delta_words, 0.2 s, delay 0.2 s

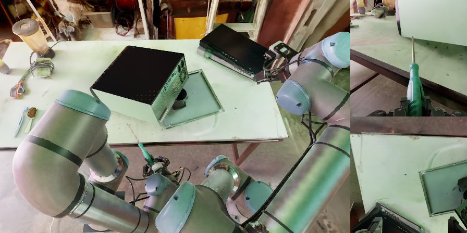R 349 583 492, -5 88 46, -100 -2 -6, 87. L -113 958 320, -48 49 73, 82 -3 57, 25. Camera 995, 1 86 50, 100 -1 0

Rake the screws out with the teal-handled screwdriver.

L right 1 down 23 near 13 tipnear 2 cw 2 tipleft 1 close 25
